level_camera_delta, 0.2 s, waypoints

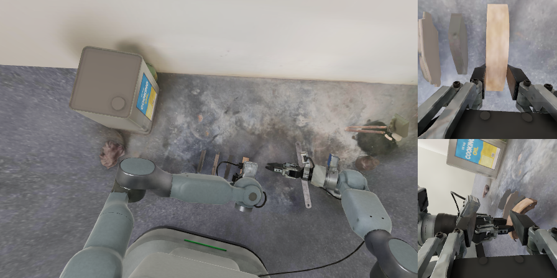R 230 1083 45, -94 25 21, 31 91 28, 52. L 139 1188 6, 6 98 18, 97 -2 -23, 26. Camera 1268, 0 99 14, 100 0 0

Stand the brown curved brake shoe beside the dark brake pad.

R506500498500500500501 L497517499499499502474
